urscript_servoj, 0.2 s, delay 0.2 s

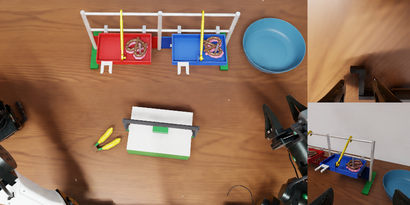R joints -31 31 11 17 -54 -2, 259 -253 238, 93 37 -3, 37 -93 0, 59. L joints 43 110 66 -44 12 -80, 270 462 18, 16 -11 -98, 84 54 7, 29. Camera 28 32 901, 33 1 -94, 1 -100 -1
servoj([-0.5340, 0.5374, 0.1960, 0.3049, -0.9401, -0.0337]) # right
rq_move(88) # right
servoj([0.7471, 1.9239, 1.1482, -0.7713, 0.2058, -1.4026]) # left
rq_move(174) # left

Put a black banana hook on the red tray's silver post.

rq_move(89) # right
servoj([0.7456, 1.9239, 1.1460, -0.7689, 0.2058, -1.4026]) # left
rq_move(255) # left
